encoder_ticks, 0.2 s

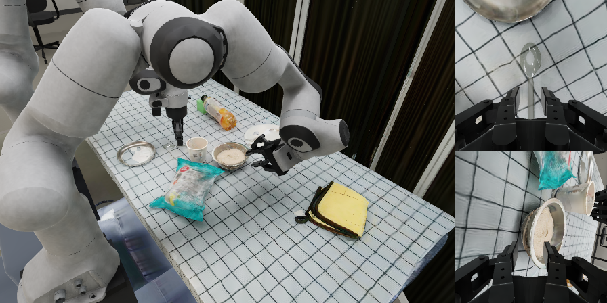R joints -11 40 1 -101 44 105 80, 557 -189 67, -26 73 -63, -20 60 78, 34. L joints -22 15 0 -146 0 161 140, 421 82 40, 0 0 -100, 45 89 0, 29. Camera 54 -765 696, 45 65 -62, 82 -57 0
1925,2507,2057,896,2548,3242,2956,34,1801,2218,2047,388,2049,3879,3643,29

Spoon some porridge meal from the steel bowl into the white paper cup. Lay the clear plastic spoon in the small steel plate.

1924,2506,2057,896,2551,3243,2955,34,1799,2222,2048,392,2050,3880,3640,29
